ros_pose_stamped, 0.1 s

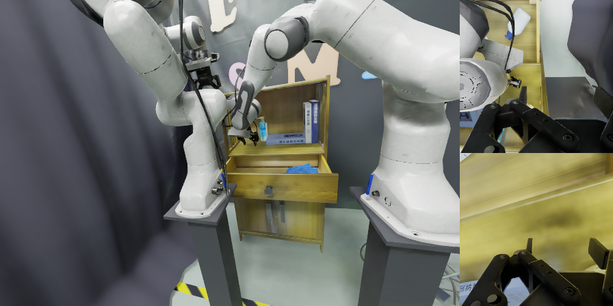R 493 221 55, 45 -8 -89, 29 96 6, 74. L 342 381 371, 15 0 -99, 0 100 0, 88. Camera -524 -5 348, 89 33 -30, 30 -94 -14
right_pose: {position: {x: 0.4934, y: 0.2207, z: 0.0555}, orientation: {x: 0.150, y: 0.961, z: -0.007, w: 0.233}}
right_gripper: {position: 0.0741}
left_pose: {position: {x: 0.3418, y: 0.3812, z: 0.3710}, orientation: {x: -0.001, y: 0.997, z: 0.001, w: 0.073}}
left_gripper: {position: 0.0876}

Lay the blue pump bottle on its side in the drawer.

right_pose: {position: {x: 0.5714, y: 0.1960, z: 0.0773}, orientation: {x: 0.102, y: 0.920, z: -0.010, w: 0.378}}
right_gripper: {position: 0.0742}
left_pose: {position: {x: 0.3418, y: 0.3813, z: 0.3710}, orientation: {x: -0.001, y: 0.997, z: 0.002, w: 0.072}}
